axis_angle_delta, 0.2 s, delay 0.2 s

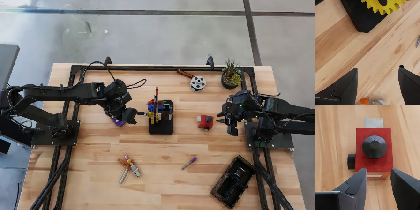R 53 -259 97, 10 61 -79, 99 -16 0, 21. L 23 134 126, -26 -59 -77, -42 -65 63, 35. Camera -300 14 1030, 41 1 -91, 1 -100 0

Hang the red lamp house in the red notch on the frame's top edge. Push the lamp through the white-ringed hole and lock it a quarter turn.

right position: 0.0 0.0 0.0; rotation: 0.94 -0.35 0.00 0.1; gripper: 2.1
left position: -1.8 -0.9 -0.7; rotation: 0.72 0.46 0.52 8.9; gripper: 3.5
